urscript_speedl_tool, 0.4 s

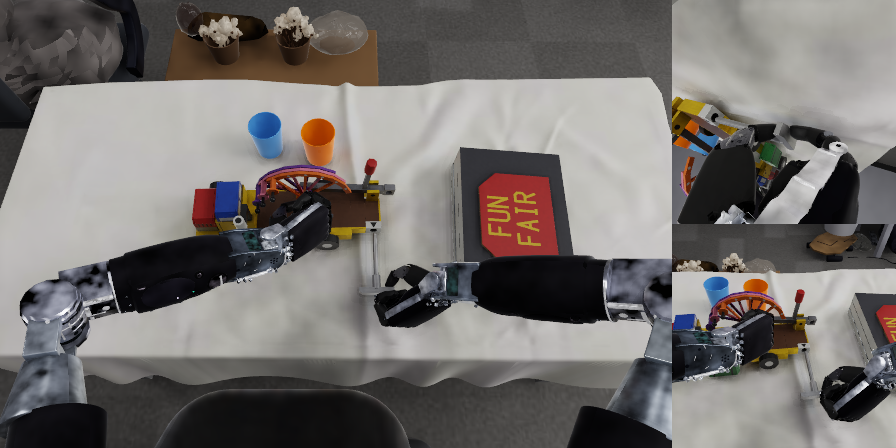R 87 750 218, -55 72 42, -23 35 -91, 11, tips 28 25 141, 16 58 139, 2 26 75, -14 30 76, -32 34 79. L -57 701 361, -2 51 86, 100 0 3, 19, tips -16 28 139, -5 70 136, 6 33 70, 22 35 69, 39 39 69. Camera 772, 0 91 42, 100 0 0

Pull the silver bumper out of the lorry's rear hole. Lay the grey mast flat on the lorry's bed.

speedl(in_tool([0.000, 0.000, 0.000, 0.00, 0.00, 0.00]), a=5) # right
rq_move(255) # right
set_thumb([0.000, 0.000, 0.000]) # right
set_index([0.000, 0.000, 0.000]) # right
set_middle([0.000, 0.000, 0.000]) # right
set_ring([0.000, 0.000, 0.000]) # right
set_little([0.000, 0.000, 0.000]) # right
speedl(in_tool([-0.014, -0.002, 0.008, 0.00, 0.00, 0.00]), a=5) # left
rq_move(255) # left
set_thumb([0.000, 0.000, 0.000]) # left
set_index([0.000, 0.000, 0.000]) # left
set_middle([0.000, 0.000, 0.000]) # left
set_ring([0.000, 0.000, 0.000]) # left
set_little([0.000, 0.000, 0.000]) # left
